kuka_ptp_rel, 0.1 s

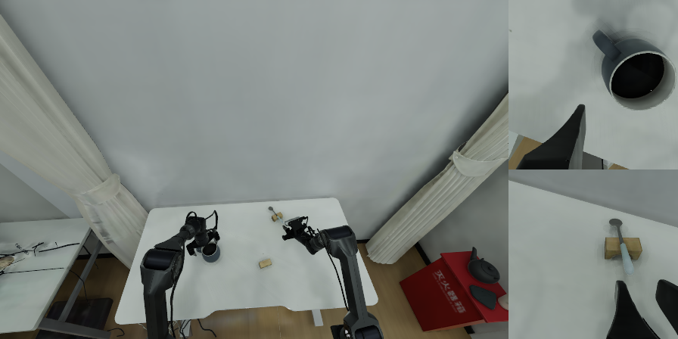R joints 5 143 -61 -21 -45 4, 492 -189 86, 75 35 -55, 43 -90 1, 33. L joints -10 123 -79 2 50 -41, 388 234 139, -1 2 -100, 48 -88 -2, 100. Camera -43 17 1117, 68 -4 -73, -8 -100 -1

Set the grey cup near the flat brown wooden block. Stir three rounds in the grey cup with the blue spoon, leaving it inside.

R: PTP_REL {A1 -0.02, A2 0.69, A3 -0.87, A4 -0.25, A5 -0.06, A6 0.15}
R: GRIP(32.0)
L: PTP_REL {A1 -0.02, A2 0.56, A3 -0.50, A4 0.00, A5 -0.08, A6 -0.10}
